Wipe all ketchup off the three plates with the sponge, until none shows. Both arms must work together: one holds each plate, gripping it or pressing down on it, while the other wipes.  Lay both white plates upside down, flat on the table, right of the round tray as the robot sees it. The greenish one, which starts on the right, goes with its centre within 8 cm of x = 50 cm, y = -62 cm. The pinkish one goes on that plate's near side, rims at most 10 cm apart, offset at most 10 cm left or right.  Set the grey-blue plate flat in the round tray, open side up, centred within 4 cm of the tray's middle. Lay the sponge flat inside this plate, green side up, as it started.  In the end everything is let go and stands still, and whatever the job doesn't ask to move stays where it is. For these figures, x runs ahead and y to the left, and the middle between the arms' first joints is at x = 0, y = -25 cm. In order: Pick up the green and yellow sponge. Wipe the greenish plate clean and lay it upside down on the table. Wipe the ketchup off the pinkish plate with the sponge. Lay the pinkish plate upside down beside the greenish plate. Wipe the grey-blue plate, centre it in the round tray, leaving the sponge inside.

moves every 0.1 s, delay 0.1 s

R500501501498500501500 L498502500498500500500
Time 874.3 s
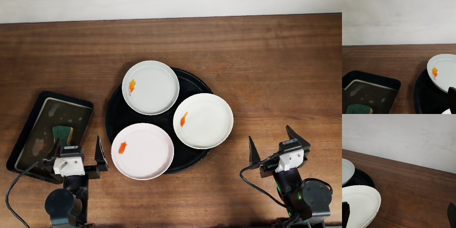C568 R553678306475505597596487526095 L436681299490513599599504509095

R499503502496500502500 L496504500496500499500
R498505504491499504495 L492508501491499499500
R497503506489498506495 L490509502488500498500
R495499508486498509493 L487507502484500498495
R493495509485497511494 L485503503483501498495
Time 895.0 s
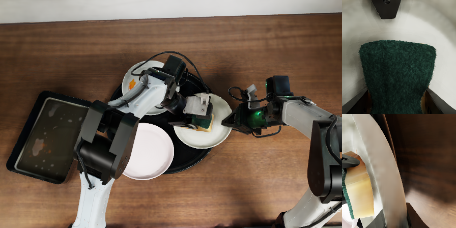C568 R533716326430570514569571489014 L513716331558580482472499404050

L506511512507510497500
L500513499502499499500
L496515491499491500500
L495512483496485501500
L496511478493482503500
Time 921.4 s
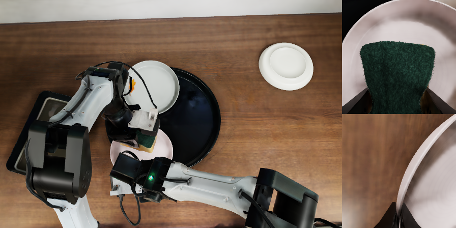C568 R476714281479596517485480597005 L469706312534590472479478405049

R503503501 L500484501503499499500
R503503501 L500487500503499499500
R503503501 L500489499
R503503501 L500490499
R503503501 L500490499
R503502500 L500490499
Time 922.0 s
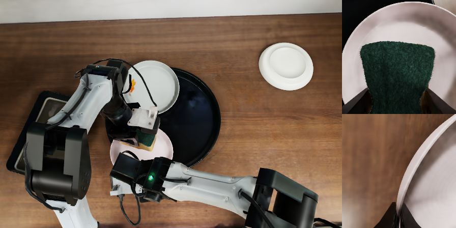C568 R476714281479596517485480597005 L469704312534590473479479404049

R503502500 L500492499
R502502500 L500496499
R502501499
hold
hold
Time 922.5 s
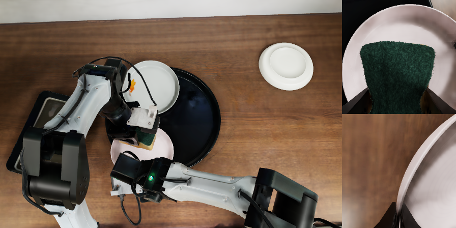C568 R477715281480596518485479597005 L469702312534590475479481404049

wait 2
L496498501500498499500
L493495504501497499500
R499498499 L484490509503494499500
R499496499 L475486515505490498500
R499483497 L468484521507488498500
R500471495 L466484525509487497500
R498456496500502506500 L467488524509488497500
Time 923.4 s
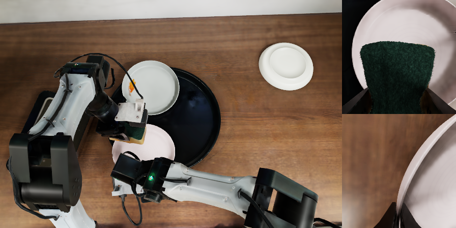C568 R480715280485597517484481597005 L459697316539591484493485401049

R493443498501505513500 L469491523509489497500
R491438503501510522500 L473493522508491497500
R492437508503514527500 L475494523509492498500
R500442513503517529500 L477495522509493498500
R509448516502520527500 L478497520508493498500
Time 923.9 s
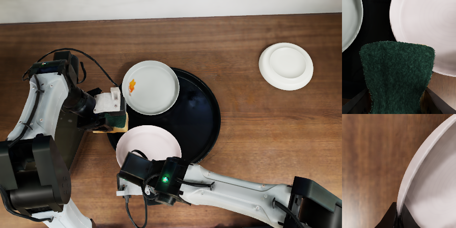C568 R482701278471595515496483598004 L448695321543590496509491401049

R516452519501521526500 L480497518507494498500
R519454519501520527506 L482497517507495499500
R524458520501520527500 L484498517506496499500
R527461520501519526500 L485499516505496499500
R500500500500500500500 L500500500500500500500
